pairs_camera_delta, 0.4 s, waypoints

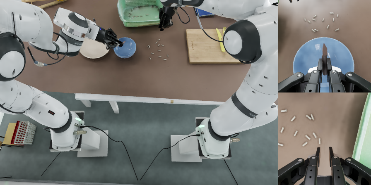R 131 -380 1051, -23 47 85, -32 -87 39, 21. L -105 -272 1006, 76 21 61, 4 93 -37, 11. Camera 923, 0 -37 -93

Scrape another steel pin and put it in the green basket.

R: position x=+1 y=+15 z=+5 rotation rx=+0.9 ry=+2.3 rz=-2.8 grip=-1 | L: position x=+0 y=+0 z=+0 rotation rx=-0.1 ry=+0.0 rz=+0.0 grip=-11
